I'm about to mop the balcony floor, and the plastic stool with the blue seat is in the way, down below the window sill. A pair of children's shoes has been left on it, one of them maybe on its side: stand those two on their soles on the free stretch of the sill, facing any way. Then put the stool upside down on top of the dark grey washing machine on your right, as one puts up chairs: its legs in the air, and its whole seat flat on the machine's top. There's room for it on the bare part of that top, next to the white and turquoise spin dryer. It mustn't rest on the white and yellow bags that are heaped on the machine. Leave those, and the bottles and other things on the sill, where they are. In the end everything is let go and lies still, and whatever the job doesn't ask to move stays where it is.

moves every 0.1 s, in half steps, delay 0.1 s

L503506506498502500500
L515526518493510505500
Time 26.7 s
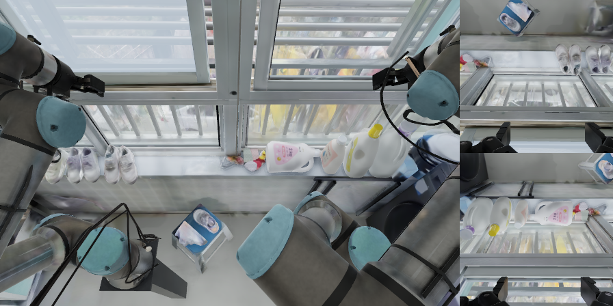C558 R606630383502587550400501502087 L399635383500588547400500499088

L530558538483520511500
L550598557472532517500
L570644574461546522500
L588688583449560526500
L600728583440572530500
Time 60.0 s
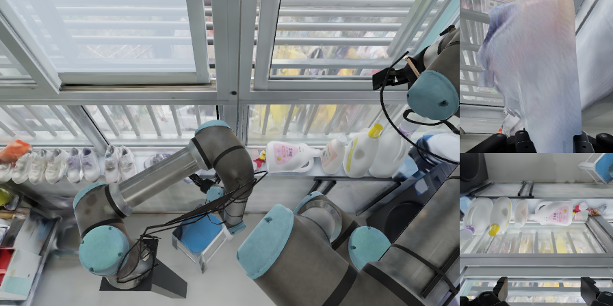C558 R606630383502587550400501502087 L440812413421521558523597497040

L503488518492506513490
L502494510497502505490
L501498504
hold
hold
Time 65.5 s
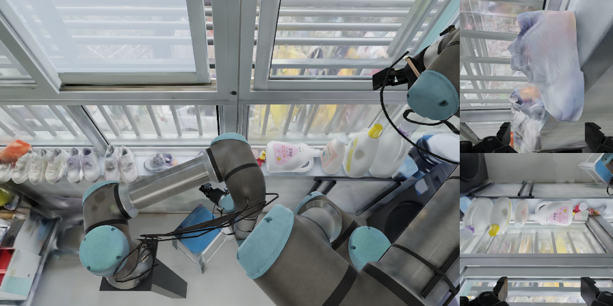C558 R606630383502587550400501502087 L452812401422518560515598491087

L502496498
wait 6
L506508497
L524530488498502500500
L552564471498506500500
L583606448498510500500
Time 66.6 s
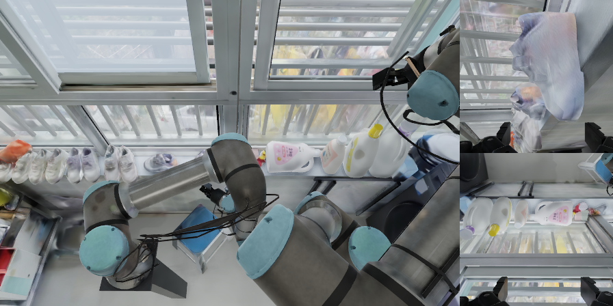C558 R606630383502587550400501502087 L454812400422518560516598491087

L607650422498514500500
L625688393498518500500
L599656409498516500500
L598680387498518500500
L590700366498520500500
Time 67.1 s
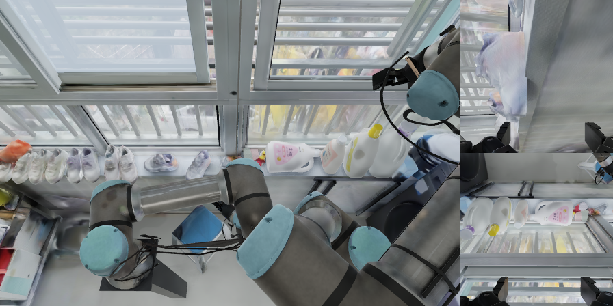C558 R606630383502587550400501502087 L469833389427519566515598489087

L568664390498516502500
L560688367498520502500
L541706352498522502500
L526666381498518502500
L509684367500520502500
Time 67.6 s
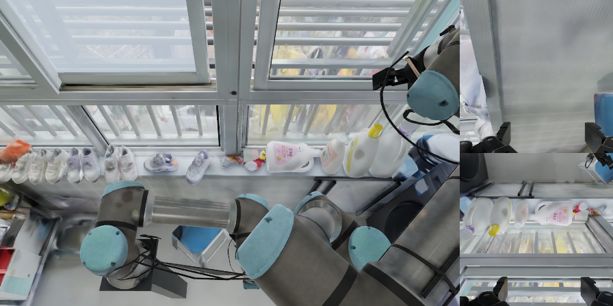C558 R606630383502587550400501502087 L481860370434519572513598486087

L489692364500522502500
L467702357500524502500
L446702363502524502500
L428688380502524502500
L418666402502522502500
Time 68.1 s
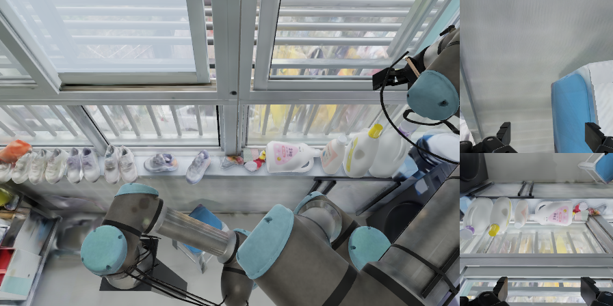C558 R606630383502587550400501502087 L480889349442519580511598485087

L417636426502520502500
L425606449502516502500
L442574469502512502500
L459546484502508502500
L474526492
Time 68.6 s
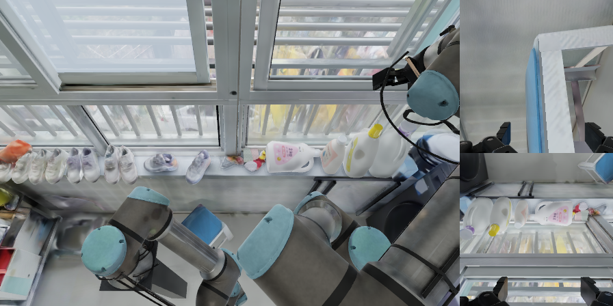C558 R606630383502587550400501502087 L469909338450517585509598485087

L486514498
L490508500
L494504501
L494502503
L496502503
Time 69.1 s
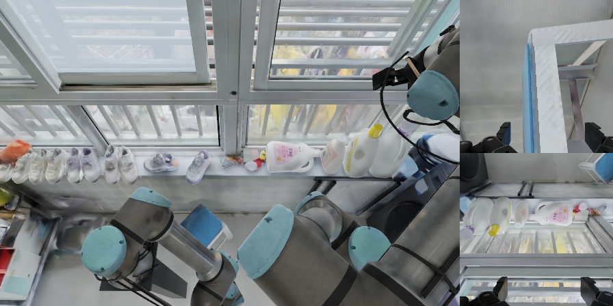C558 R606630383502587550400501502087 L467911337451517586508599485087

hold
hold
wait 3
L496502511
L489504520
L482506529
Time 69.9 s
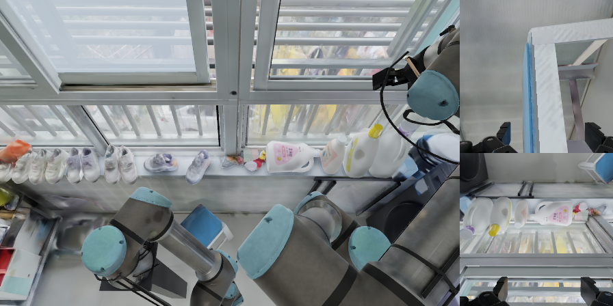C558 R606630383502587550400501502087 L467912338452517586508599486087

L477508536
L474508541
L475508536
L476508538
L476508538
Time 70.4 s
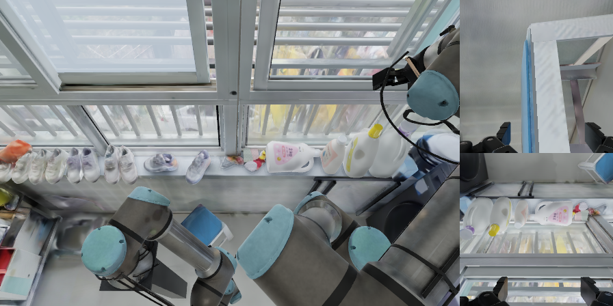C558 R606630383502587550400501502087 L464913343451517586508599486087

L476510540
L474510541
L474510543
L476508538
L482506529498500500491
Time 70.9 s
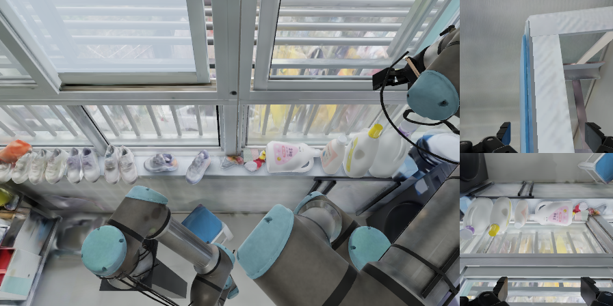C558 R606630383502587550400501502087 L461914348451517586508599486087

L485504521498500500491
L490502514500500500460
L495502507500500500460
L498502502500500500460
L498502502500500500460
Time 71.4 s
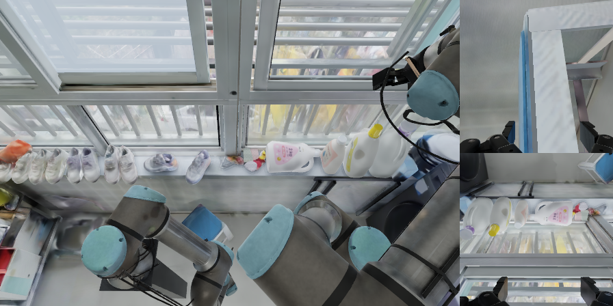C558 R606630383502587550400501502087 L459915352452517586508599485071

L500500500500500500460
L500500500500500500460
L500500500500500500460
L500500500500500500460
hold
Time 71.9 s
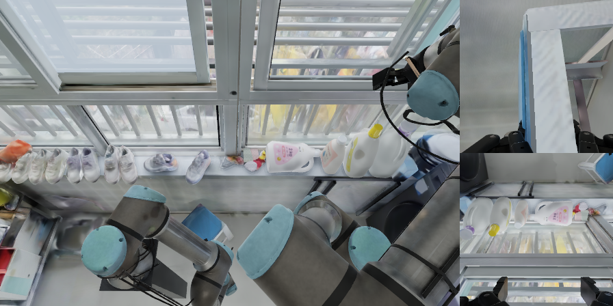C558 R606630383502587550400501502087 L458915352451517586508599485051

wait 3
L498490502496500499490
L497478505491500495490
L497466507489500494490
L499458506487500492490
L499454508484500490490
L497452509484500490490
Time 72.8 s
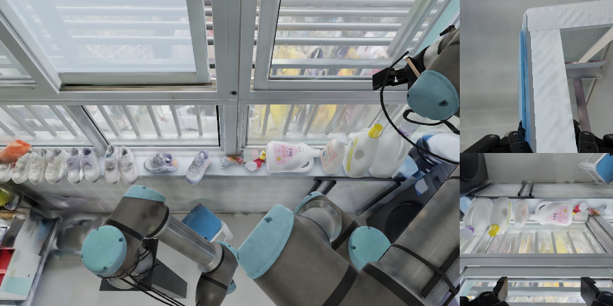C558 R606630383502587550400501502087 L458912353452521585510598481051

L497450509484500490490
L497452509485500492490
L498452511484500490490
L498452511482500491490
L496452511482500491490
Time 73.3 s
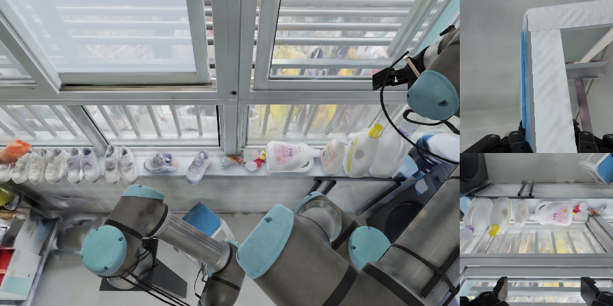C558 R606630383502587550400501502087 L457905354453530583515595474050

L496452511482500491490
L498452511482500489490
L498450511482500489490
L498456511482500491490
L496458511480500489490
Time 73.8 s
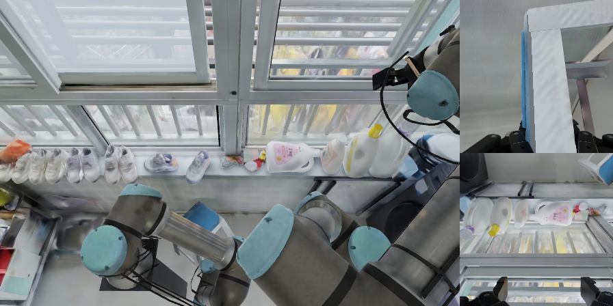C558 R606630383502587550400501502087 L456898356455540580520591465049

L496458513480500489490
L494458515478500487490
L494456515475500486490
L494458515475500486490
L494460515473500484490
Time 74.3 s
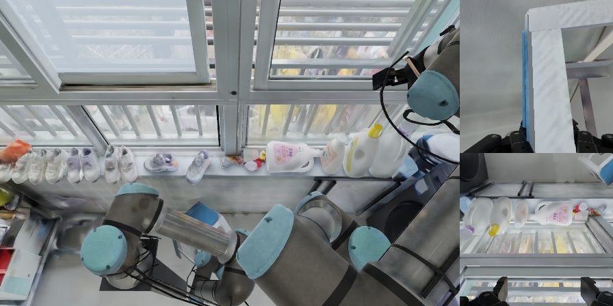C558 R606630383502587550400501502087 L455892358457551574525586455048

L493460517471500484490
L491460520469500483490
L493464517471500484490
L493464519471502482490
L493464519469502483490
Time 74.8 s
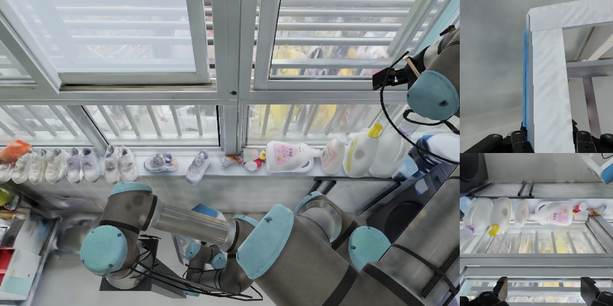C558 R606630383502587550400501502087 L453887361462565566532576443046

L491462520469502481490
L491464520471500482490
L493462517473500484490
L493460517473500484490
L495456517475500486490
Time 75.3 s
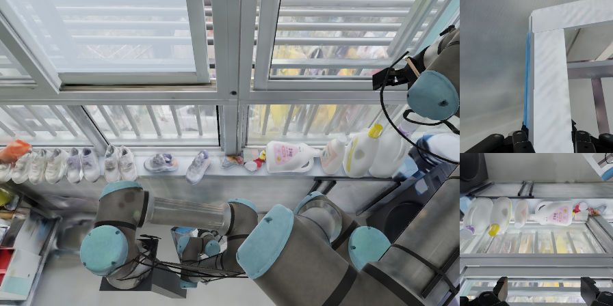C558 R606630383502587550400501502087 L451882363469578554538563432044

L495454517475500486490
L495456517475500486490
L496466513482500489490
L497476509489500492490
L501486506493500495490
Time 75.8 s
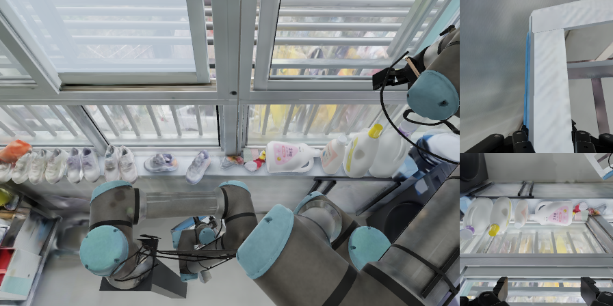C558 R606630383502587550400501502087 L450876365474586544542551425044

L502492502
L502494502
L502496502
hold
hold
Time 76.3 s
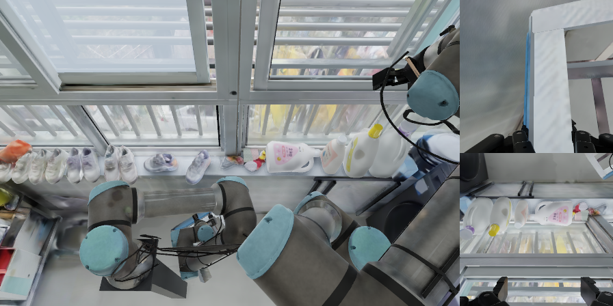C558 R606630383502587550400501502087 L450875366476587542543549424044

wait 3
L504498499
L516486498495494497490
L536468496491488493490
L558442495482478487490
L578414494475470482490
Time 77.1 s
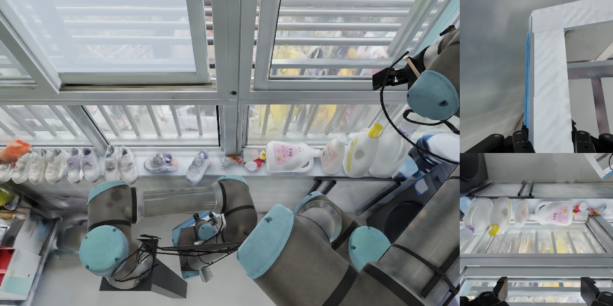C558 R606630383502587550400501502087 L452873366476588540545547424044

L592382496468462477490
L601350496463456471490
L601318498458450466490
L597288499456446462490
L585262499455442461490
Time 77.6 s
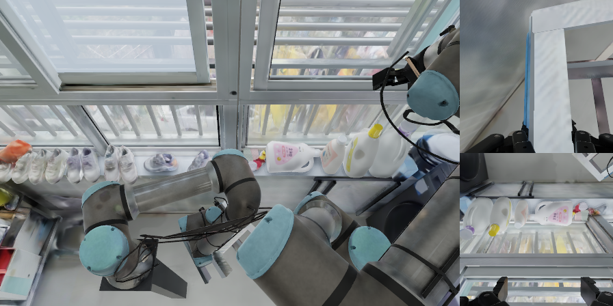C558 R606630383502587550400501502087 L466855365482596520565527429044

L570244497455442459490
L546298497464454467490
L533292493466456467490
L520290487466456465490
L511276480466456463490
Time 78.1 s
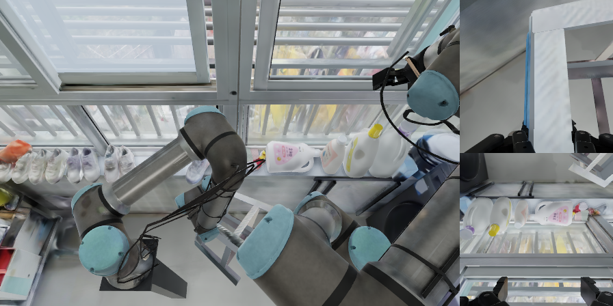C558 R606630383502587550400501502087 L476821365498600497585500447044

L502272475465456461490
L493282471468458463490
L487308470470464466490
L485342472476470473490
L488384478483478480490
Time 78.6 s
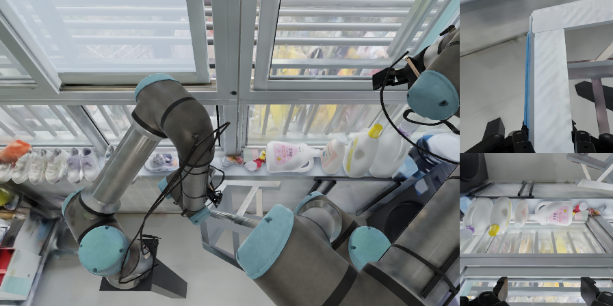C558 R606630383502587550400501502087 L476789362519596482592476468044

L492426485488486488490
L496456490493492493490
L499478494497496494490
L499490496
L502494498
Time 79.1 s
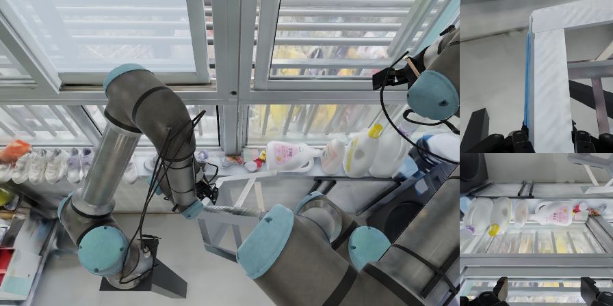C558 R606630383502587550400501502087 L475778359527594478592468477044

L502496500
hold
hold
L505494503
L516476512504496501490
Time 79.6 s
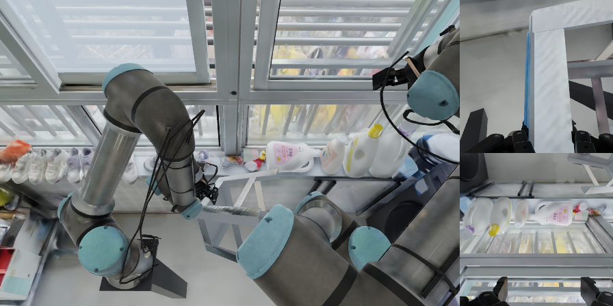C558 R606630383502587550400501502087 L475777359528593478591467477044

L532448521511490502490
L552412532519482503490
L571372539527472502490
L585336541532464497490
L595304538535456490490
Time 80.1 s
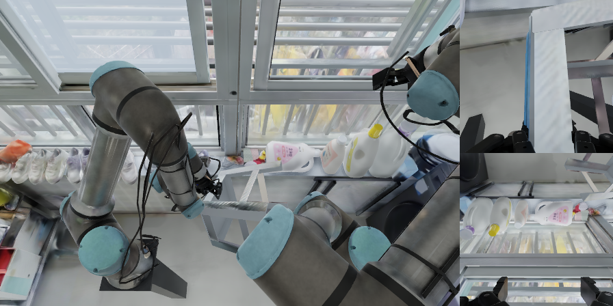C558 R606630383502587550400501502087 L481767363529595486593469481044

L598276529536450482490
L594258518534446474490
L570310509527456478490
L561306501524456472490
L551306492519454467490
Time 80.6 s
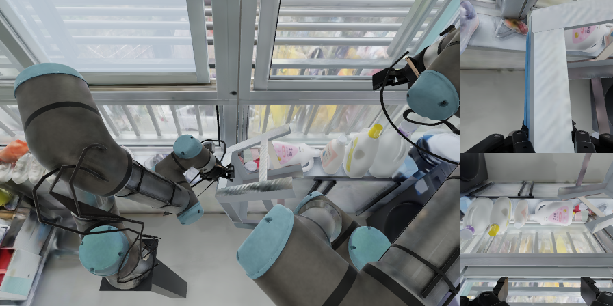C558 R606630383502587550400501502087 L495736367537592511593463498044

L544298487518452459490
L536298482515454455490
L525316480511458456490
L515346479506464461490
L508386485503474469490
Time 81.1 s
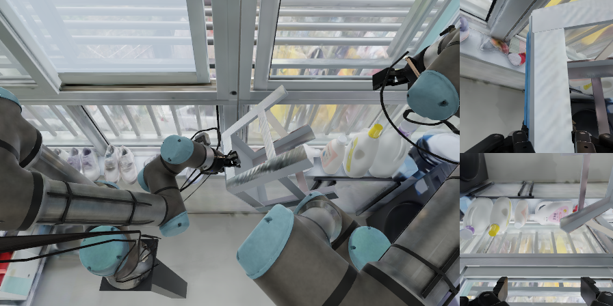C558 R606630383502587550400501502087 L501707365550581529582444515044

L504428489501482480490
L501460494502490488490
L502480498501494494490
L500492500
L500496502
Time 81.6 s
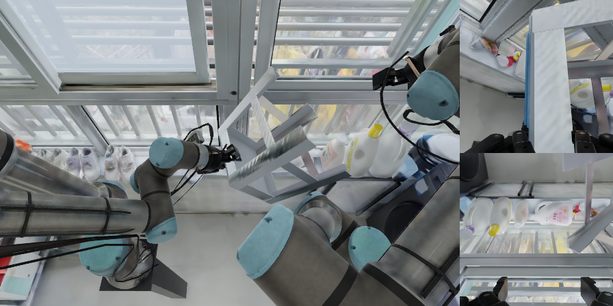C558 R606630383502587550400501502087 L502696364556575535573436522044

hold
hold
hold
hold
hold
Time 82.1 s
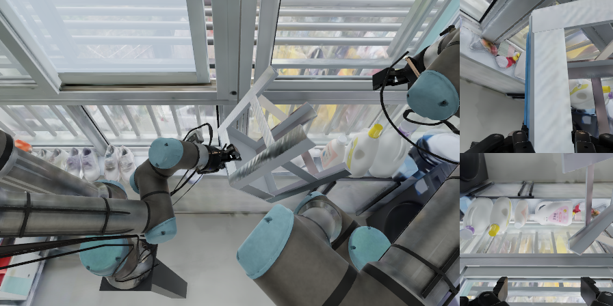C558 R606630383502587549400501502087 L502695364556575535573435522044

hold
R485506506497496507500
R441524524491488522500
R373548542480478542500
R294572553463468562500
R218590547444458580500
R260574532451466564500
R224578507436464567500
